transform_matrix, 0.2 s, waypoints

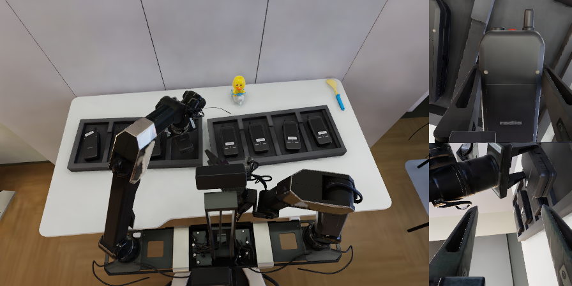R 217 24 148, 86 48 -14, -12 -7 -99, 60. L 375 130 73, 38 14 -92, 30 -95 -2, 54. Camera -161 11 890, 50 -1 -86, -5 -100 -2
right matrix: 0.489 -0.124 0.864 0.217 -0.872 -0.068 0.484 0.024 -0.001 -0.990 -0.141 0.148; gripper: 0.060
left matrix: 0.876 0.300 0.377 0.375 0.266 -0.954 0.140 0.130 0.402 -0.022 -0.915 0.073; gripper: 0.054

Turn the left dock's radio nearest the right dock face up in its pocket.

left matrix: 0.827 0.421 0.372 0.347 0.380 -0.907 0.181 0.135 0.413 -0.009 -0.910 0.120; gripper: 0.013
